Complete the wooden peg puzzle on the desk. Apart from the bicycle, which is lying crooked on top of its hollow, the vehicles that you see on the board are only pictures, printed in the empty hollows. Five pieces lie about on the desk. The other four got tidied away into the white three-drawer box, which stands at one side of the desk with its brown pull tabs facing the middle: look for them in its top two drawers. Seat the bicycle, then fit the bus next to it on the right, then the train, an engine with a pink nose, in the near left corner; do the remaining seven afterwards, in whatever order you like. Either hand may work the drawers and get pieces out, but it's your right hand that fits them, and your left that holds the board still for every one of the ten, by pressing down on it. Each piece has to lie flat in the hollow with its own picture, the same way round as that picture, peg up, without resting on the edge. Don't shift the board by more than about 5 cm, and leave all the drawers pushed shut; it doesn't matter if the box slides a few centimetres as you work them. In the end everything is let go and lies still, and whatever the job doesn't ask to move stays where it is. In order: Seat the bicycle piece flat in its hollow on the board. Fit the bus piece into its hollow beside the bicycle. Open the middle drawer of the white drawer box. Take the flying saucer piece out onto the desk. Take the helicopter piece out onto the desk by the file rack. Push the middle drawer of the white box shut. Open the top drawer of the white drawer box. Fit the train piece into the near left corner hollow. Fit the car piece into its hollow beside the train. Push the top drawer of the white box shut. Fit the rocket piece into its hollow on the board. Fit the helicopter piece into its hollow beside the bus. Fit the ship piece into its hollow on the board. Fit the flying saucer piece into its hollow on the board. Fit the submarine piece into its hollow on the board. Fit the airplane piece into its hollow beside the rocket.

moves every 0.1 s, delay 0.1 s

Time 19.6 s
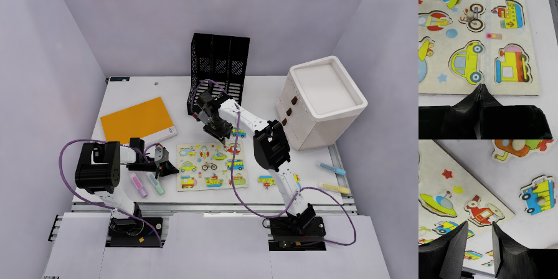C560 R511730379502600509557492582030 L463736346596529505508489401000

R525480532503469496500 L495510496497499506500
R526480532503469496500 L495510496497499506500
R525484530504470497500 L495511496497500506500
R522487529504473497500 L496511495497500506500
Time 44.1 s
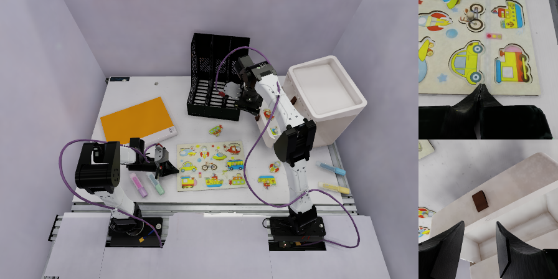C560 R541700395500598521533480592041 L463736346596529505508489401000

R514484507505525515510 L495510496497499506500
R514480509507525515506 L495511496497500506500
R514480508509525515509 L496511495497500506500
R514477508511526514506 L496511495497500506500
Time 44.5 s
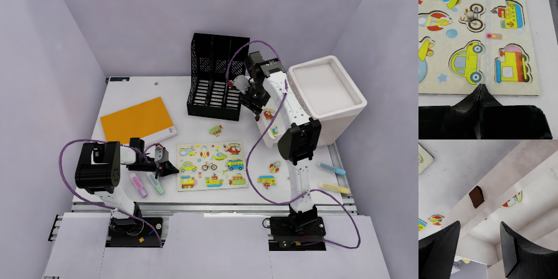C560 R545699396495598521553484583051 L463736346596529505508489401000

R515477506513526514509 L496511495497500506500
R515478507514526513506 L496511495497500506500
R516482508515526513509 L495511495497499507500
R516484511516526512506 L495511495497499507500
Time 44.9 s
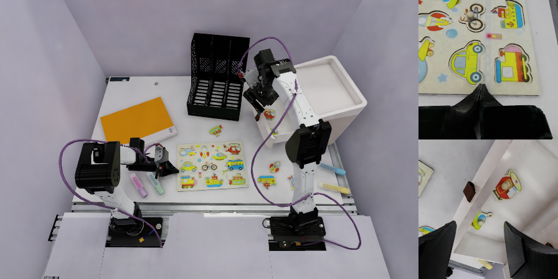C560 R549697397492596528573486567061 L463736346596529505508489401000

R517486512517526511509 L495511495497499506500
R517486513519526510506 L496510495497500506500
R519486513520526508509 L496510496497500506500
R520485514520525507506 L496510495497500506500
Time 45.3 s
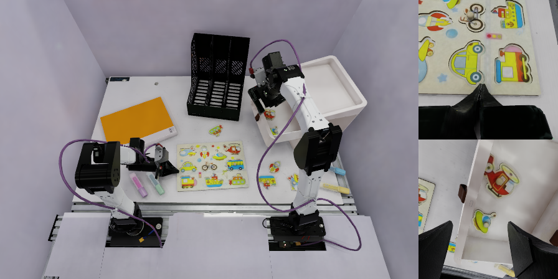C560 R552697397492592539589489544071 L463736346596529505508489401000

R518484515518521505500 L495510496497499506500
R517486515517518504506 L495510496497499506500
R516490513515515502506 L496511495497500506500
R517494510514515502500 L496511495497500506500
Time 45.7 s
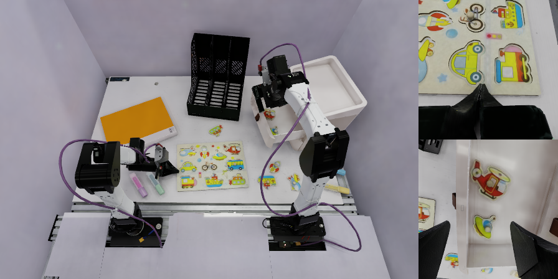C560 R554696398495587549595489528077 L463736346596529505508489401000

R517493509514514501500 L496511495497500506500
R517491509513513501500 L495511495497499506500
R515487509512509501500 L495511496497499507500
R513485509511507500500 L495511495497500507500
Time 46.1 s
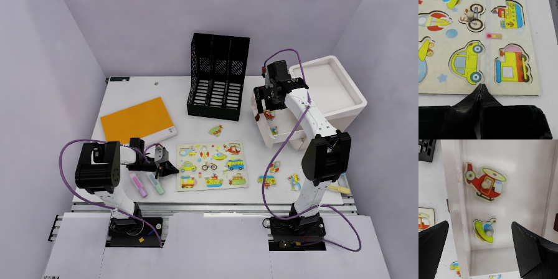C560 R556699399500584554598490516081 L463736346596529505508489401000

R512486507509505500500 L496511495497500506500
R512488505508504499500 L496510496497500506500
R511488504507503499500 L496510495497500506500
R510489503506502499500 L495510495497499506500
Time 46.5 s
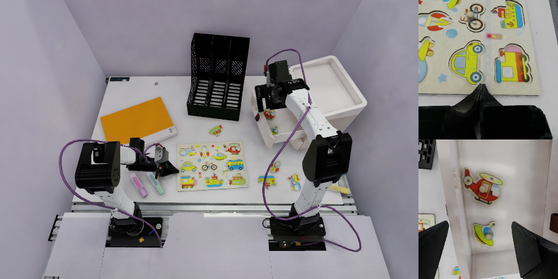C560 R557698400502582557599490512081 L463736346596529505508489401000

R507491504505501499500 L495511496497499506500
R503497503 L496511495497500506500
R500502501 L496511495497500506500
R499504500 L496511495497500506500
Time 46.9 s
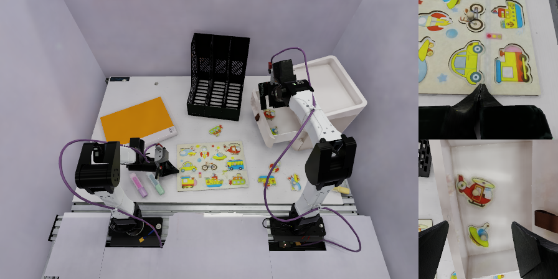C560 R559695401503578562599489509081 L463736346596529505508489401000

R499504499 L495511496497499506500
R499504499 L495511495497499507500
R499504499 L495511495497500507500
R499503499 L496511495497500506500
R499503500 L496510496497500506500
R499503499 L496510495497500506500
R499503499 L495510495497499506500
R499503499 L495510496497499506500
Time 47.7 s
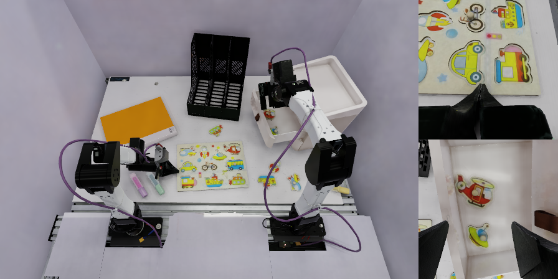C560 R560695401503579562599488510081 L463736346596529505508489401000

R499503499 L495511495497499506500
R499503500 L496511495497500506500
R499503499 L496511495497500506500
R500503500 L496511495497500506500
R500503500 L495511495497499506500
R500503500 L495511496497499507500
R499503500 L496511495497500507500
R501497492493497502489 L496511495497500506500
R503491485487493504489 L496510496497500506500
R505489479481490506479 L495510496497499506500
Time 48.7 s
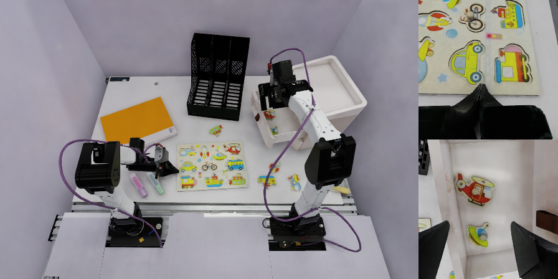C560 R559696400502581559599489511075 L463736346596529505508489401000

R507487476480489507487 L495510496497499506500
R507493470477488507478 L495510496497499506500
R504499464474487507486 L496510495497500506500
R502503463472487508478 L496511495497500506500
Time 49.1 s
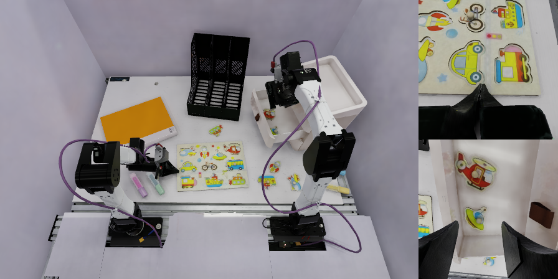C560 R562693397495588547598495519055 L463736346596529505508489401000

R503505462472488508487 L496511495497500506500
R502517466476491508485 L495511495497499506500
R501525470481493506493 L495511495497499507500
R499528476486495505495 L496511495497500507500
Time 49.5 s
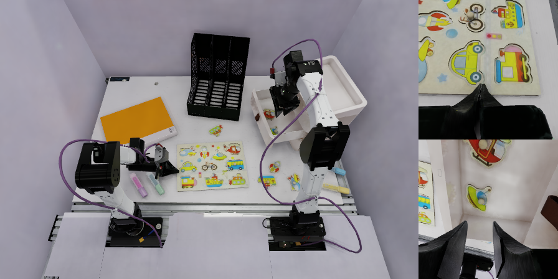C560 R564698389486597520595507530030 L463736346596529505508489401000

R498522483491496504500 L496511495497500506500
R498517492496498504500 L496510496497500506500
R499514500500499504500 L495510496497499506500
R499514502501500503500 L495510496497499506500
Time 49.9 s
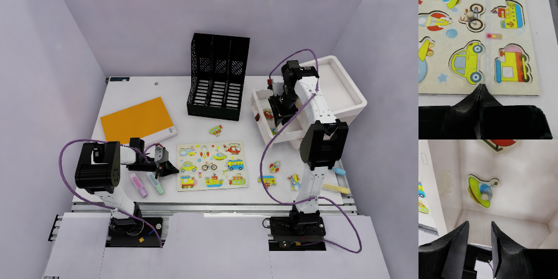C560 R564706384484598509594512532028 L463736346596529505508489401000

R499510502501500503500 L495511496497499506500
R499507503502500503500 L496510495497500506500
R499505502502500503500 L496511495497500506500
R499506501 L496511495497500506500
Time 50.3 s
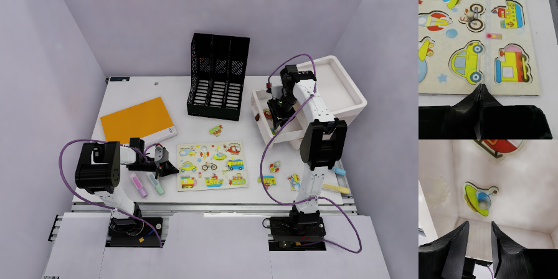C560 R564711384484598508594513532028 L463736346596529505508489401000

R499505500 L495511495497500506500
R499504501 L495511495497499507500
L496511495497500507500
R499498501 L496511495497500506500
